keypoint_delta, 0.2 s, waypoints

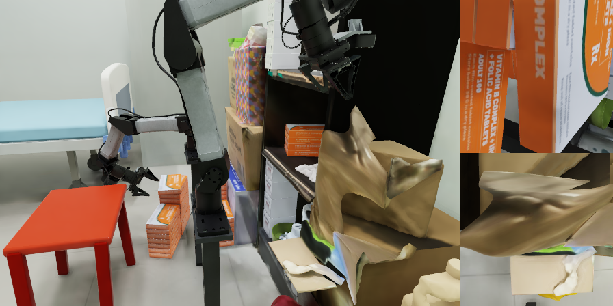R 222 79 629, 44 89 9, 17 1 -99, 98. L -375 615 1253, 81 56 18, 55 -83 8, 87. Camera 913, 0 33 94, 100 0 0

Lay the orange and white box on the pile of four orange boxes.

L504496496505479505512494507
